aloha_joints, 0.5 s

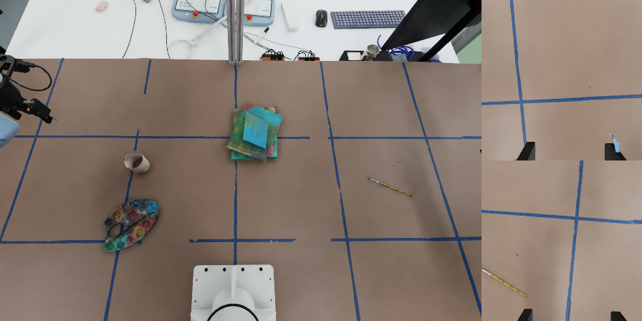R joints 88 -98 101 -90 136 -1, 437 -793 217, -1 4 -100, 6 -100 -4, 87. L joints -72 -104 -89 -89 -128 -17, 577 651 174, -5 11 -99, -9 -99 -10, 88. Camera 194 -4 829, 34 -2 -94, -1 -100 2
[-1.260, -1.818, -1.558, -1.554, -2.238, -0.300, 1.00, 1.537, -1.711, 1.758, -1.578, 2.376, -0.015, 1.00]

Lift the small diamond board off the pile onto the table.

[-1.030, -2.161, -1.374, -1.585, -2.155, -0.561, 1.00, 1.537, -1.711, 1.758, -1.578, 2.376, -0.015, 1.00]
